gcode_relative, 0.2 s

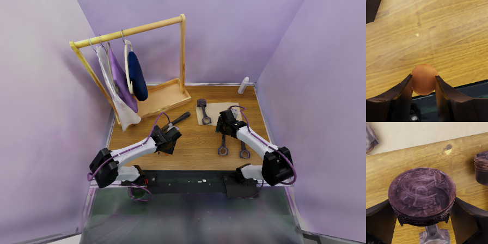R 286 -233 87, 54 -14 -83, -25 -97 -1, 70. L 162 126 77, 34 -11 -94, -32 -95 -1, 31. Camera -143 40 976, 49 0 -87, -1 -100 0

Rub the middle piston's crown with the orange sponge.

T1 G91 G1 X5.8 Y-0.9 Z-13.3 A0.6 B4.3 C-0.1 S30.1
T2 G91 G1 X-0.6 Y0.5 Z-12.2 A0.2 B0.2 C0.4 S0.0
